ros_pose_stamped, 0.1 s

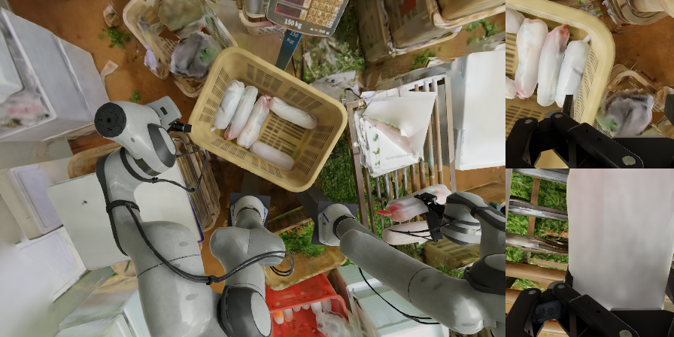R 114 -596 87, -1 7 -100, 87 49 3, 82. L 382 519 287, 0 -1 -100, 11 99 -1, 87. Camera 391 242 1051, -18 -2 -98, 9 -100 0
right_pose: {position: {x: 0.1141, y: -0.5956, z: 0.0874}, orientation: {x: -0.505, y: -0.862, z: -0.029, w: 0.024}}
right_gripper: {position: 0.0819}
left_pose: {position: {x: 0.3820, y: 0.5189, z: 0.2869}, orientation: {x: -0.055, y: -0.998, z: 0.003, w: 0.001}}
left_gripper: {position: 0.0873}

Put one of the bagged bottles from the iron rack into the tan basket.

right_pose: {position: {x: 0.1227, y: -0.5813, z: 0.1470}, orientation: {x: -0.506, y: -0.862, z: -0.032, w: 0.023}}
right_gripper: {position: 0.0425}
left_pose: {position: {x: 0.3820, y: 0.5189, z: 0.2869}, orientation: {x: -0.054, y: -0.999, z: 0.003, w: 0.002}}
left_gripper: {position: 0.0876}
